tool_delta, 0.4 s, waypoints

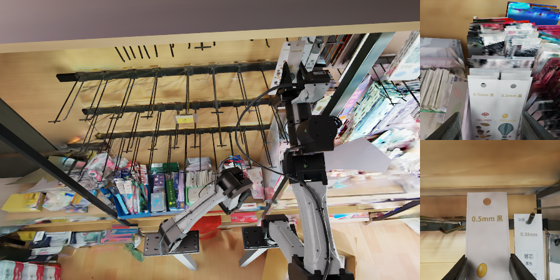R 195 350 449, -7 -47 88, 100 0 7, 33. L 80 1145 496, -9 50 86, 99 -3 12, 46. Camera 1420, -2 83 56, 100 2 0

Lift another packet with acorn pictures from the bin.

R500500500500500500495 L493491524501497504499
